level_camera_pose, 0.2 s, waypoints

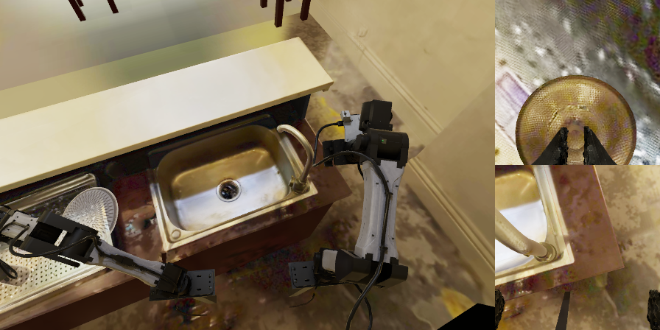R 257 655 407, -2 88 47, 100 -2 8, 94. L -767 937 254, -44 89 12, 28 1 96, 13. Camera 963, -1 87 49, 100 2 0
R564664352498588547600498508094 L308734313456589512528501596013

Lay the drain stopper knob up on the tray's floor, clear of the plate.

R564664352498588548600499508094 L305733313452587513527501596000
